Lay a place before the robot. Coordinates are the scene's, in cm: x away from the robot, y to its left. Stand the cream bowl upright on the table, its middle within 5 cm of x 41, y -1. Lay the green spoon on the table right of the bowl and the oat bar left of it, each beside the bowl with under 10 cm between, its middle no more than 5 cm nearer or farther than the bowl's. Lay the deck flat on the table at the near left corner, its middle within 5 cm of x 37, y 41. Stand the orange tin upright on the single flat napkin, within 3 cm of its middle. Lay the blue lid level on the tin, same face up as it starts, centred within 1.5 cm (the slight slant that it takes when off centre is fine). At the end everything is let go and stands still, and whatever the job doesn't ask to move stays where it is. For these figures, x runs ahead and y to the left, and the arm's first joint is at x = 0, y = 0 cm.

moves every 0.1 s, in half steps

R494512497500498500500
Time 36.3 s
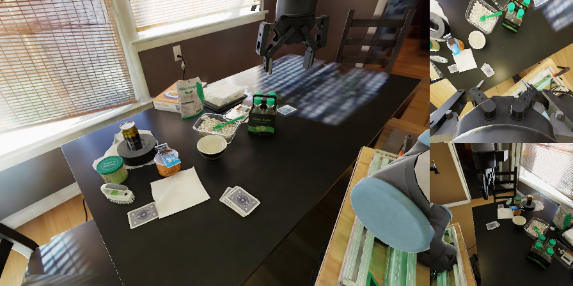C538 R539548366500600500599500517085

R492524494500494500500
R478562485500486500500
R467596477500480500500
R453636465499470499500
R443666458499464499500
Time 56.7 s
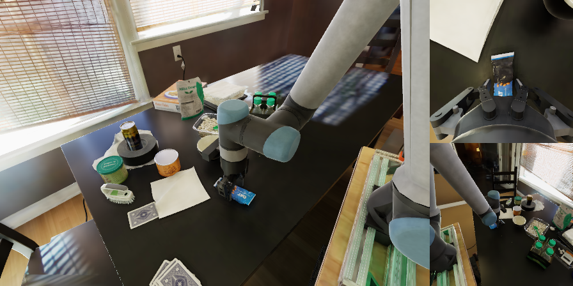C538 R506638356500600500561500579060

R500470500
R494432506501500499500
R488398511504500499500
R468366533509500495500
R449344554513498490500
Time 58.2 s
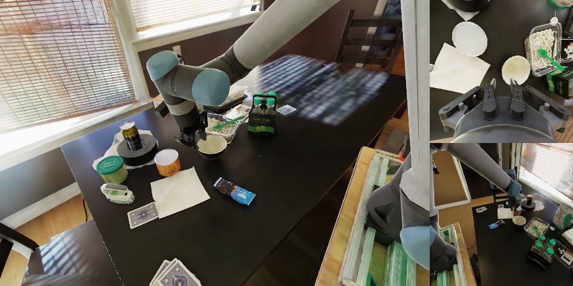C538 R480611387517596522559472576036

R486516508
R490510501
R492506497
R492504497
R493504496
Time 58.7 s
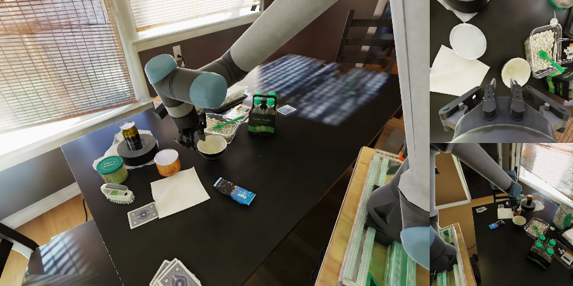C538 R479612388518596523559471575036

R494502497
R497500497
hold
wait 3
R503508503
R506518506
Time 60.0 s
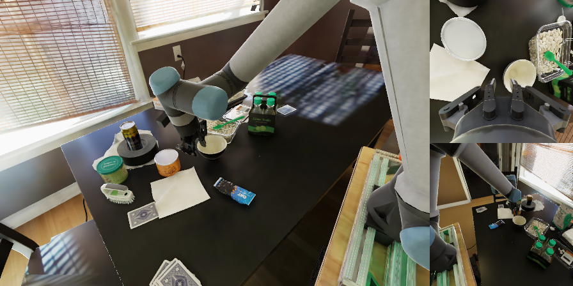C538 R479621389517596523558471576036

R517556517
R514540514
R511528512
R510520510
R510514507
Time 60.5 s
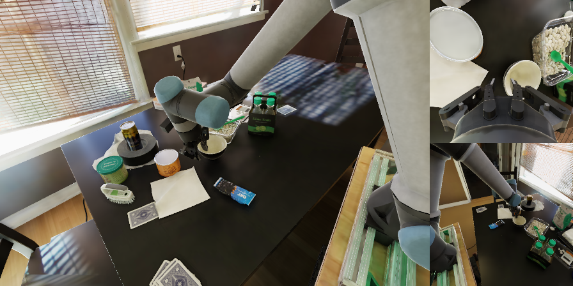C538 R480626391517596523558471576036

R510510507499500499464
R508506506499500499464
R508504506499500499464
R508504506
R507504504499502499476
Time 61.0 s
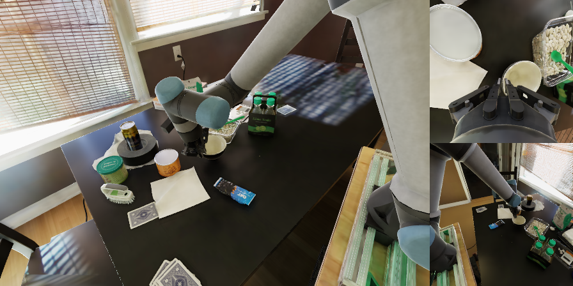C538 R480627391517596523558471576009

R506504503500502500490
R504488502500502500493
R501472501500500500493
R500456500499500501493
R497442500
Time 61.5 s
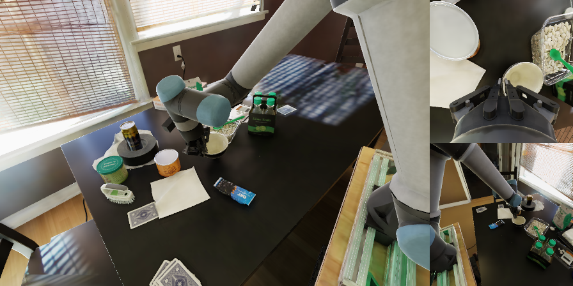C538 R482625391518596522558471576008

R496448501
R493458501
R493470501
R493480501
R493484501
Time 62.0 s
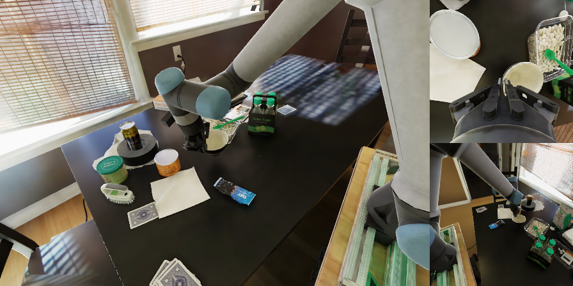C538 R482621391518596521558472576008

R493486501
R493488501
R496490501
R497494500
hold
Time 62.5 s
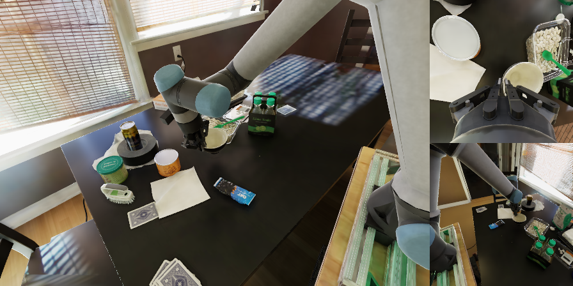C538 R481619392517596522559472576008

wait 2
R500504497
R500504497
R500504497
R500504497
R500504497
R500504497
R500504497
R510498493
R520494486
R549480470
R575466454
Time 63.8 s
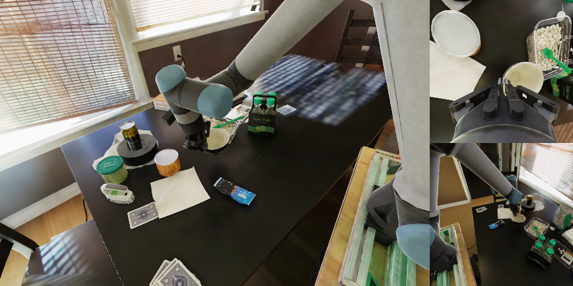C538 R484619390517596522558472576008

R609464432
R638464415
R651478409
R658490407
R639510420
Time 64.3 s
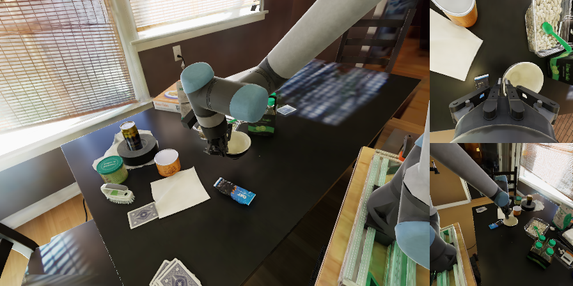C538 R502616377517596522558472577008

R618526432
R583546454
R554560473
R533558488
R517554498
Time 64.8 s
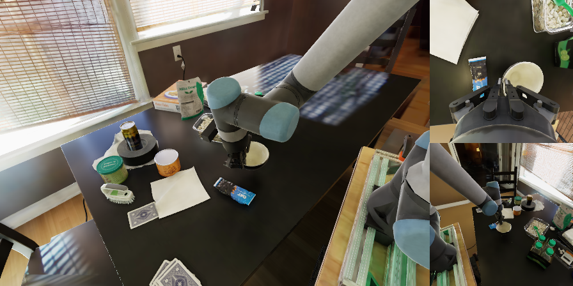C538 R514622369517596522558472577008

R511540503
R507526504
R506516506
R506510506
R503504506500502500520
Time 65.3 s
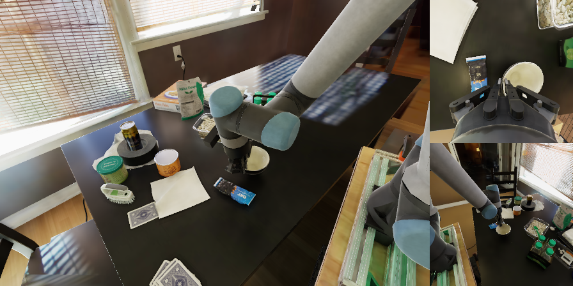C538 R515626369517596522558472577008

R503502506500502500520
R503500506500502500520
R501500504500502500520
R503500503500502500511
hold
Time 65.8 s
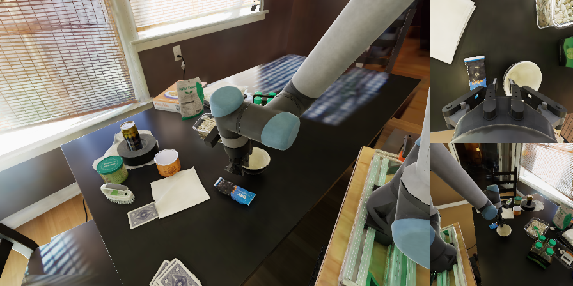C538 R515627369517596522559472576027

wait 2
R496486496
R495474491
R483440485
R472412480
R444412482508502512500
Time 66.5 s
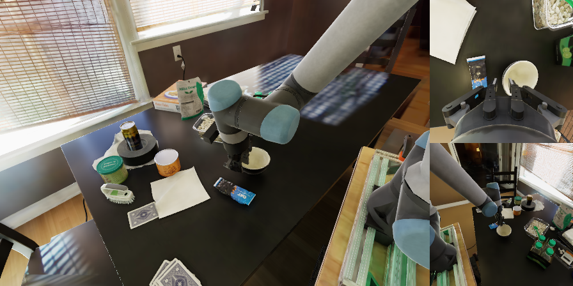C538 R514621369518596522559472575028

R417422485515508522500
R373440494526516539500
R337454501534522553500
R306470506541528566540
R288480507545532573540
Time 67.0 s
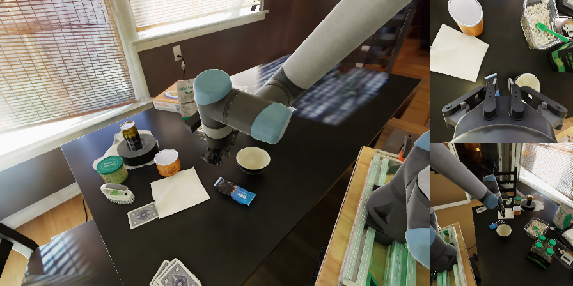C538 R496613369501594534571475566028

R281502508548534576540
R278520508548534579540
R295542508545532573540
R313556507541530569531
R358558508530522552518
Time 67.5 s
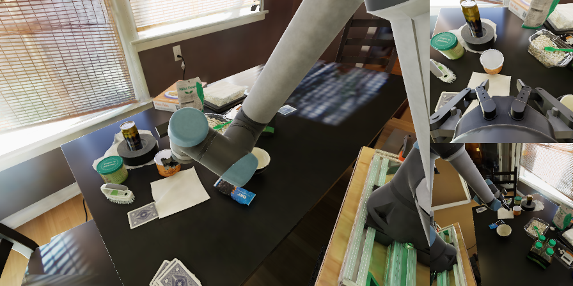C538 R465617372476578557588492547073

R398554509520514536517
R436540506511508520506
R463526502507502510500
R479514498
R487506493
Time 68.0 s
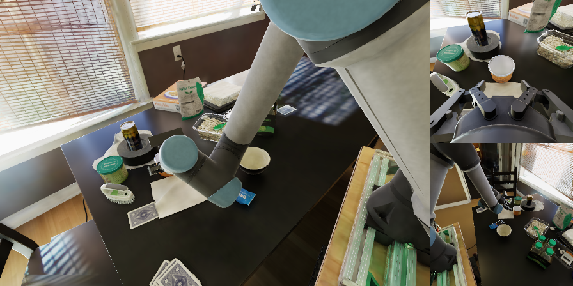C538 R455622374471571564591500542085

R492502491
R493500490
R495500491
R496500493
R499500496
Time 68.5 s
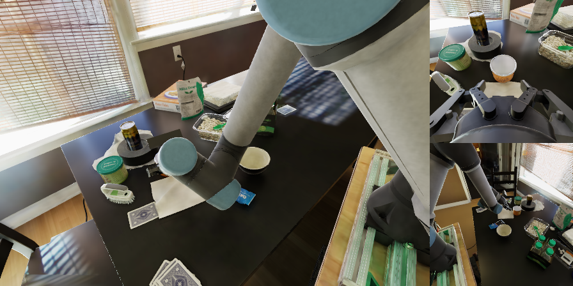C538 R454623373470571564590500543085

hold
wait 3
R498510510
R497518517
R486546538
R477570557
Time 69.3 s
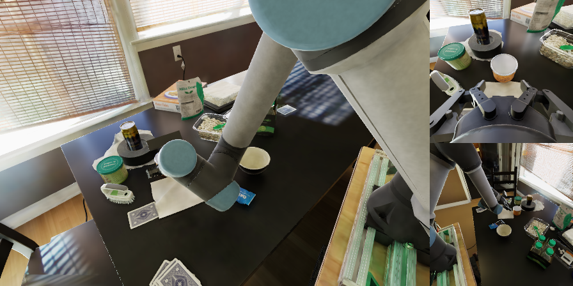C538 R453625374470571564590500543085

R473582570
R471586577
R474570574
R477552569
R479534562
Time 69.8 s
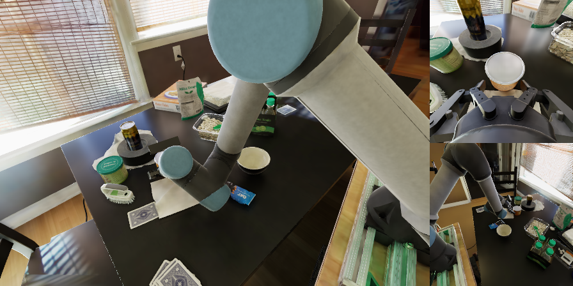C538 R449636383470571564590500543085

R482520556
R486510544
R492506532
R497504523
R500502517
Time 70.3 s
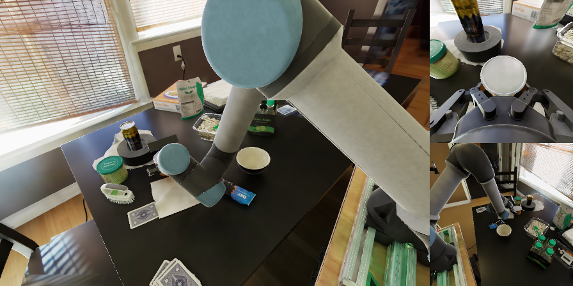C538 R447637388469571564590500543085

R501502513500502500460
R503502511500502500460
R503502509500502500460
R501502504
R503488500499500499460
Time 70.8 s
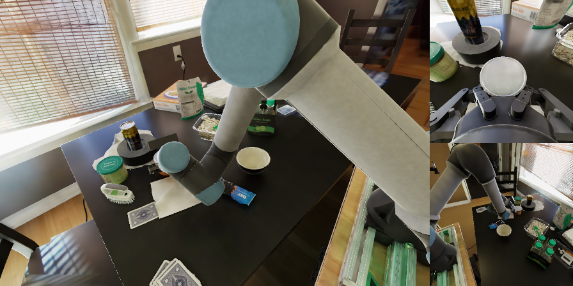C538 R447637390470570564590500543075

R501474499499500499460
R503458497499500499460
R501444499
R500450497
R500462497
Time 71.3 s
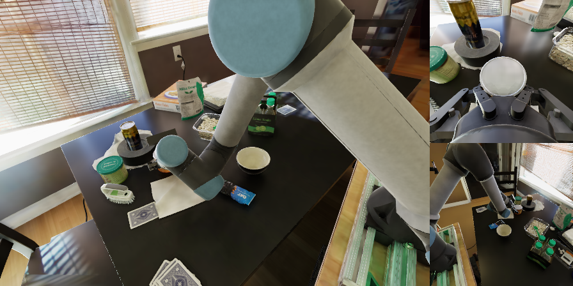C538 R447633390471571564590499543075

R500474497
R500482497
R500486497
R500488497
R500490497
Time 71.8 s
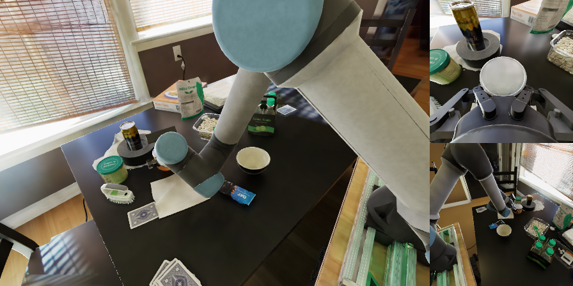C538 R447631390471571564590499543075

R500492497
R499496499
hold
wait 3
R503494486
R509486475
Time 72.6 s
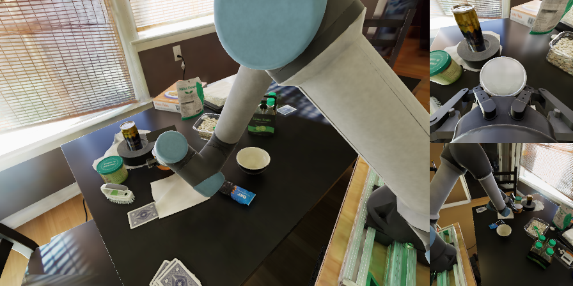C538 R447630390470571564591500542075

R524472435
R540460400
R555466364
R567478339
R564498347
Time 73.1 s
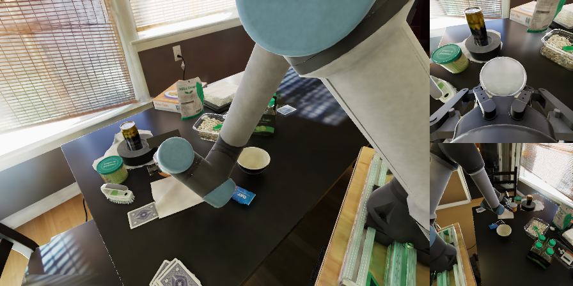C538 R453626375470571564591500542075

R560514363
R543540401
R528562431
R518566458
R510568476
